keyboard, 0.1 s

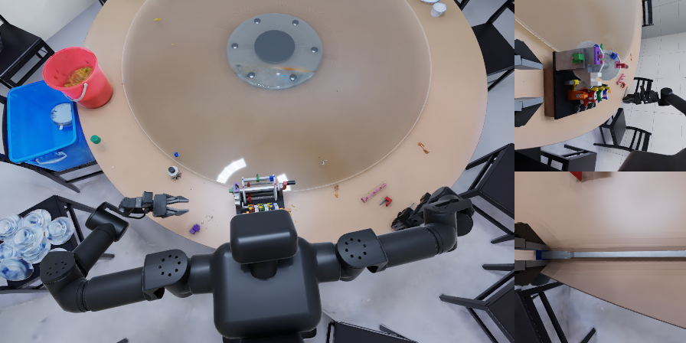R 618 1237 163, -19 96 -19, 70 0 -72, 12. L -307 1040 219, 91 42 8, 9 0 -100, 33. Camera 1258, -2 94 33, 100 2 0

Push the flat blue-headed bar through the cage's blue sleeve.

R> r12 w1 x12 L> z2
